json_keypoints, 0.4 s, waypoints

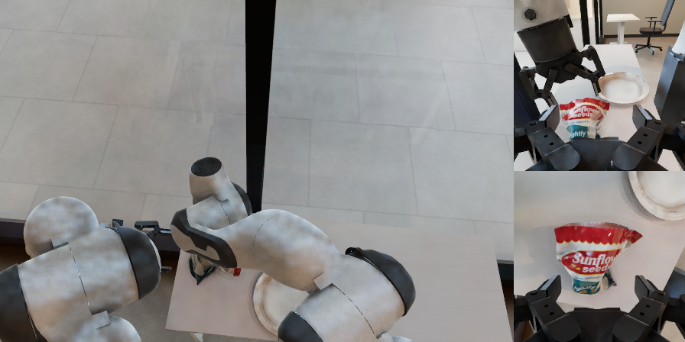R 457 172 136, -20 -2 -98, -93 -30 20, 85. L 400 282 207, 9 -94 -34, -100 -8 -5, 85. Camera 80 54 1240, 49 1 -87, 6 -100 2
{"right": {"points": [480.5, 174.9, 254.1, 505.8, 187.5, 126.2, 407.9, 156.4, 146.7]}, "left": {"points": [389.4, 394.2, 247.9, 348.1, 277.7, 204.4, 452.7, 286.1, 209.4]}}

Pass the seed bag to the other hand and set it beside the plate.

{"right": {"points": [494.8, 194.5, 248.1, 519.9, 199.9, 119.7, 420.0, 177.3, 142.0]}, "left": {"points": [389.4, 394.1, 247.8, 348.1, 277.6, 204.4, 452.7, 286.0, 209.4]}}
